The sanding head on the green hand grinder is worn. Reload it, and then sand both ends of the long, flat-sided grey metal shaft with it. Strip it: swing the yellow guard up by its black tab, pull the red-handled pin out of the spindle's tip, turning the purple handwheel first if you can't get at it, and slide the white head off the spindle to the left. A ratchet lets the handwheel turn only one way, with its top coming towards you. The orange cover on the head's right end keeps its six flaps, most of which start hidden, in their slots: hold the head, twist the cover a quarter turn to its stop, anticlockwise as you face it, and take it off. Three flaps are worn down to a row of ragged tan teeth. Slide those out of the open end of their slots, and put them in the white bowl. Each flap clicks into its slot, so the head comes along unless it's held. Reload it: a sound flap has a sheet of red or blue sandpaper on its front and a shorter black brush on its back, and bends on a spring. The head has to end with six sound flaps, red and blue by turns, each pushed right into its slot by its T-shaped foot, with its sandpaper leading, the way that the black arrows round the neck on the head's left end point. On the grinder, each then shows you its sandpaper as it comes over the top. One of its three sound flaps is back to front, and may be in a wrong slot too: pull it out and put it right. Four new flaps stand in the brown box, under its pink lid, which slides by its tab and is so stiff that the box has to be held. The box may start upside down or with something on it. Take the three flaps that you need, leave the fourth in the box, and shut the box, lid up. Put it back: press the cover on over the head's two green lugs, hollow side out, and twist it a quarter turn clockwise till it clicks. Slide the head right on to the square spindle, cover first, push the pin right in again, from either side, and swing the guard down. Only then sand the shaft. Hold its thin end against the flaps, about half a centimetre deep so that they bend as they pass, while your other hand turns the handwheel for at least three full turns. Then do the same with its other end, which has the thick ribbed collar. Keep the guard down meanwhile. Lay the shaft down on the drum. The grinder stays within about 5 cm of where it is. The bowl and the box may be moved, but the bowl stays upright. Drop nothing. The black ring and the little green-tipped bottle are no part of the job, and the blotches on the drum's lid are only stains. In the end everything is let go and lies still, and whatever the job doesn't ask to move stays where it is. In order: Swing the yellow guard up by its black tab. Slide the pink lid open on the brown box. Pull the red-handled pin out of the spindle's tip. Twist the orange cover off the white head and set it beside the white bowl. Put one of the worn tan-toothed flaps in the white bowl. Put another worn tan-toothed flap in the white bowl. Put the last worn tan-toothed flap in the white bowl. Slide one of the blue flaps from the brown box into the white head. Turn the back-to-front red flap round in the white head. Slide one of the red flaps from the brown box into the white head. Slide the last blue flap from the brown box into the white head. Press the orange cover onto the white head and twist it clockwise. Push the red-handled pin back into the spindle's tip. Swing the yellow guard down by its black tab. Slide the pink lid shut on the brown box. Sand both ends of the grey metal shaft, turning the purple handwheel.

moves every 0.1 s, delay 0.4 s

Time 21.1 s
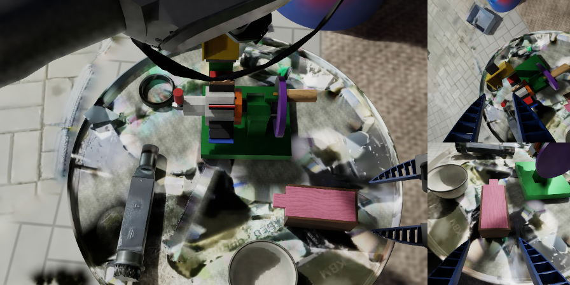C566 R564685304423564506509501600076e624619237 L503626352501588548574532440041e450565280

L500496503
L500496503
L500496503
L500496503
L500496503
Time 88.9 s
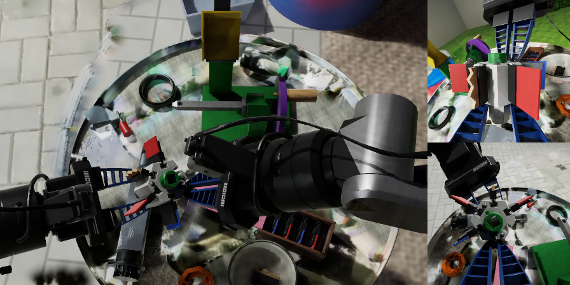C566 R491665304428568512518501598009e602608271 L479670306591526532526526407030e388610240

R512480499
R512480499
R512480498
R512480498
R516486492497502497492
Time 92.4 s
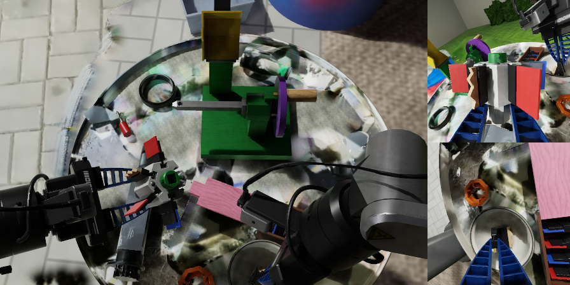C566 R519687275459590484549536580008e608609267 L479670306591526532526526407030e388610240

R500500500500500500511
hold
hold
hold
hold
R499486500
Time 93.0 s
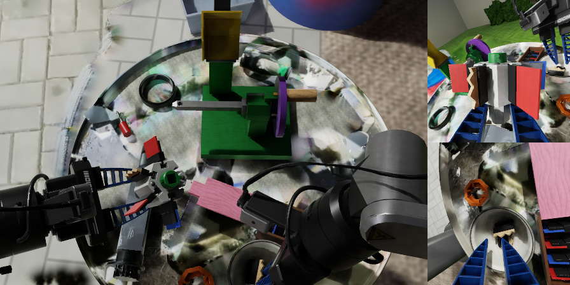C566 R519687275459590484549536580021e608609267 L479670306591526532526526407030e388610240

R499472501
R492465509505494500500
R485466515508488499500
R479472516509485500500
R478478519510485500500
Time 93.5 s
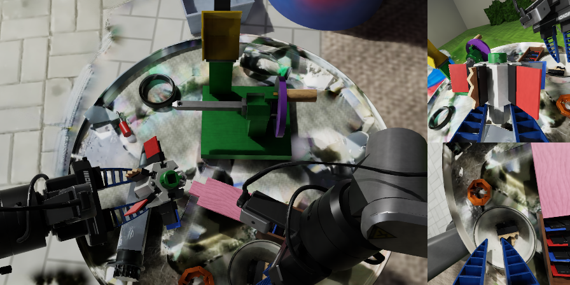C566 R519684275459590483549537579021e607607268 L479670306591526532526526407030e388610240

R479481517509485499500
R478480517509485499500
R478480518509486500500
R478480517508486500500e474478513
R482484514507488499500e478476510
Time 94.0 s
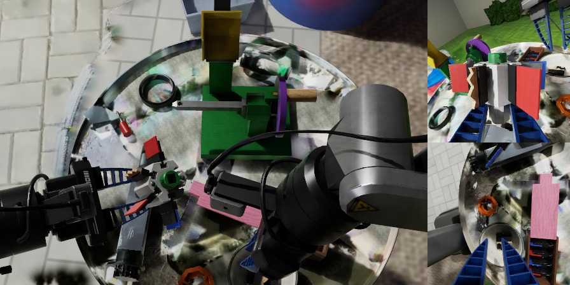C566 R511671282464592487530525592021e599600275 L479670306591526532526526407030e388610240

R486488513507490499500
R492493506511473501500
R498497502516455503500
R500498500517450504500
R500499499517450504500e504497499
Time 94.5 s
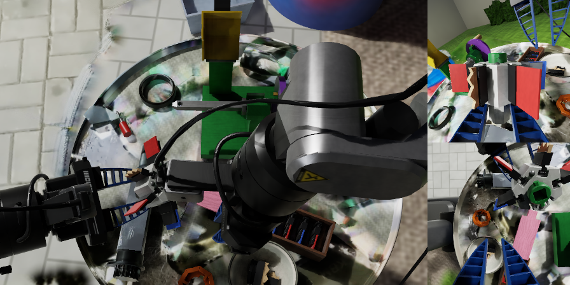C566 R501662289467594492506511599021e587593281 L479670306591526532526526407030e388610240

R501500500517451504500e504496498
R502500500517451503500
R501500500517450504500
R501499500517450504500
R501499501517451504500
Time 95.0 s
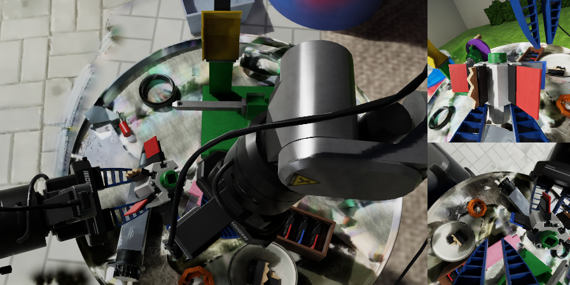C566 R500661290468594492430482569021e585592282 L479670306591526532526526407030e388610240

R501499500517451504500
R501499500517451504500
R501499500517451504500
R495495505512469502500
R490490510507487500500
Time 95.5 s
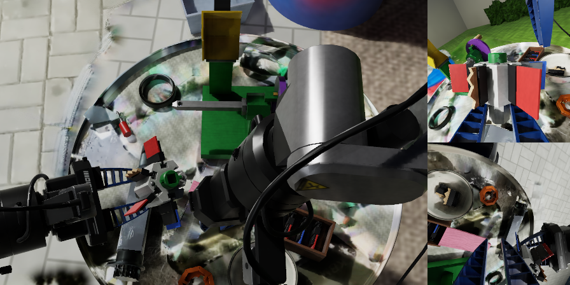C566 R500661290468594492409467473021e587593281 L479670306591526532526526407030e388610240

R481483515508487500500e479479507
R478480518509484499500e474475507
R478479520510484498500
R477479519509485499500
R476479518509485500500
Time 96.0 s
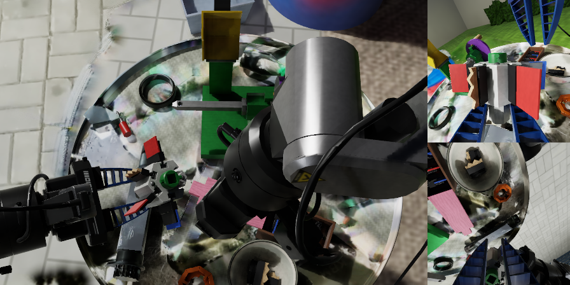C566 R497659292469595494445477420021e585593282 L479670306591526532526526407030e388610240

R475479518509484500500e473480501
R481489513506490499500e479482500
R489499509504496499500
R492505503502497500500
R493504503
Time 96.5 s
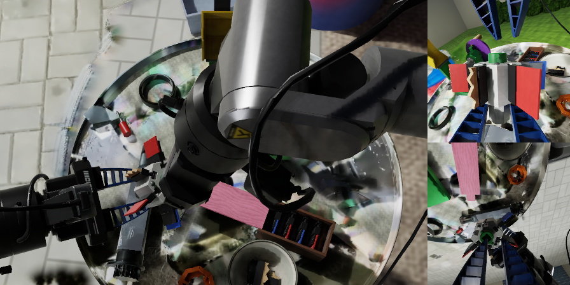C566 R485649302471596501472492404021e572585284 L479670306591526532526526407030e388610240

R495503502501499500500e494493499
R495503502e494492499
R497502504501498499500
R496502503
R496501501
